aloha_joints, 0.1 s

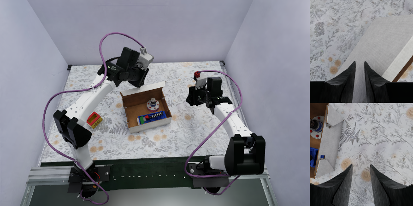R joints 1 77 52 -18 -26 -7, 351 -228 147, 66 44 -61, 42 -89 -19, 29. L joints -35 108 115 -54 2 5, 389 27 255, 54 -43 -72, -65 -76 -3, 14. Camera -144 -28 913, 53 -1 -85, -3 -100 -1
[-0.616, 1.881, 2.011, -0.941, 0.041, 0.093, 0.15, 0.014, 1.345, 0.913, -0.313, -0.453, -0.125, 0.32]

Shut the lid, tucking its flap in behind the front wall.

[-0.726, 1.827, 1.900, -1.068, -0.063, -0.107, 0.15, 0.014, 1.345, 0.913, -0.313, -0.453, -0.125, 0.33]
